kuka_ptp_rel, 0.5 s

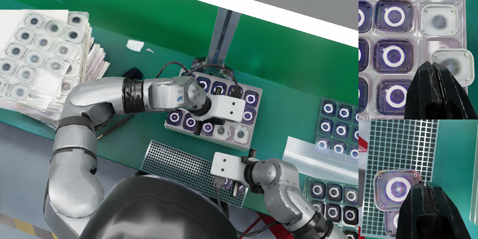R joints -36 -53 52 -33 2 46 56, 172 -72 42, -9 41 -91, 98 20 -1, 1. L joints -65 41 -60 -7 -41 55 -28, 272 -15 70, 9 -58 -81, -98 -18 2, 1. Camera 102 20 720, 20 9 -98, 43 -90 0

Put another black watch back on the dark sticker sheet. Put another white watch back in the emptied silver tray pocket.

R: PTP_REL {A1 0.06, A2 0.04, A3 0.09, A4 0.00, A5 0.02, A6 0.09, A7 -0.01}
R: GRIP(0.0)
L: PTP_REL {A1 0.33, A2 -0.06, A3 0.05, A4 -0.47, A5 -0.20, A6 0.35, A7 0.70}
L: GRIP(0.0)
